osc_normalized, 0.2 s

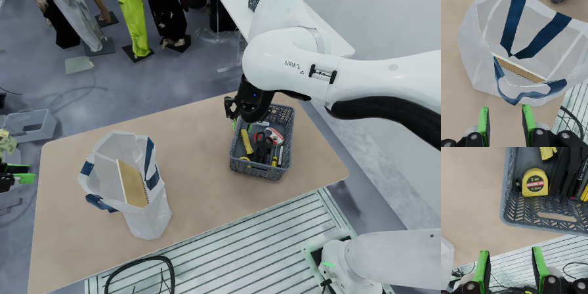R 474 -174 252, -9 19 -98, -43 -89 -14, 40. L 467 382 340, 17 -57 -81, -85 -50 17, 33. Camera 133 20 774, 48 -17 -86, -35 -94 -1

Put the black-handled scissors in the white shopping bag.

[-0.002, -0.077, -0.052, -0.005, 0.040, -0.025, 0.03, -0.002, -0.002, -0.001, 0.000, 0.000, 0.000, 0.20]
